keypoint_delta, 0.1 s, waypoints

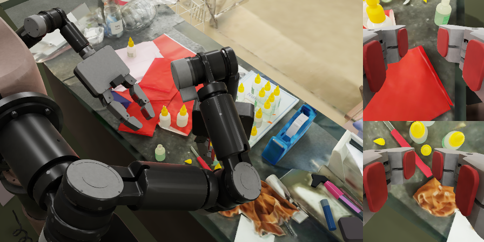R 104 908 637, 3 99 13, 98 0 -19, 29. L -123 928 797, 62 60 -50, -61 -3 -79, 47. Camera 986, 0 76 65, 100 0 0

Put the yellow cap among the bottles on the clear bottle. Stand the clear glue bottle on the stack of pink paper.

R501500500494500501503500499 L506501467495498493505496496
